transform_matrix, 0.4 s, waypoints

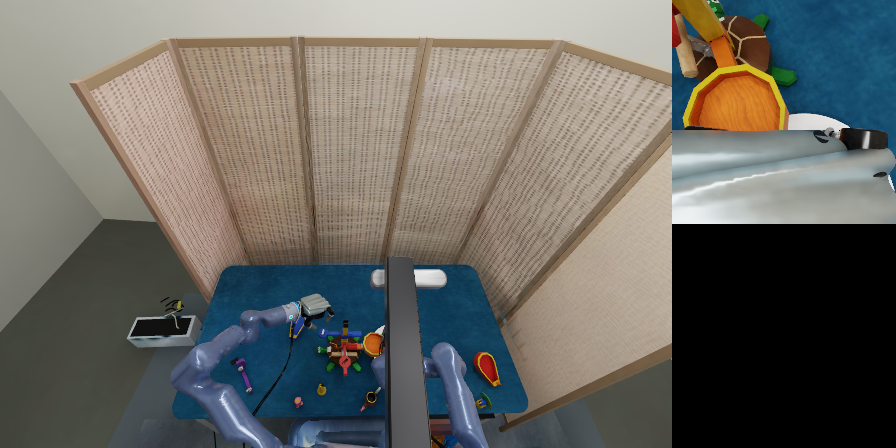R 465 -96 99, 9 56 -82, 93 -34 -13, 3, tips -30 91 125, -28 118 126, -28 83 92, -42 84 79, -72 97 93. L 429 157 266, -40 -24 -88, 65 -76 -9, 43, tips 18 77 126, 15 140 128, 15 85 84, 29 85 71, 58 99 87. Camera -56 73 1302, 70 4 -72, 5 -100 0
right matrix: 0.351 0.932 0.087 0.465 0.755 -0.336 0.563 -0.096 0.554 -0.132 -0.822 0.099; gripper: 0.003; thumb: -0.030 0.091 0.125; index: -0.028 0.118 0.126; middle: -0.028 0.083 0.092; ring: -0.042 0.084 0.079; little: -0.072 0.097 0.093
left matrix: 0.646 0.647 -0.405 0.429 0.609 -0.757 -0.236 0.157 -0.459 -0.094 -0.883 0.266; gripper: 0.043; thumb: 0.018 0.077 0.126; index: 0.015 0.140 0.128; middle: 0.015 0.085 0.084; ring: 0.029 0.085 0.071; little: 0.058 0.099 0.087

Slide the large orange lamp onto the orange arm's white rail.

right matrix: 0.349 0.933 0.086 0.461 0.757 -0.335 0.561 -0.091 0.552 -0.131 -0.823 0.100; gripper: 0.000
left matrix: 0.646 0.647 -0.405 0.429 0.609 -0.757 -0.238 0.157 -0.460 -0.093 -0.883 0.266; gripper: 0.048
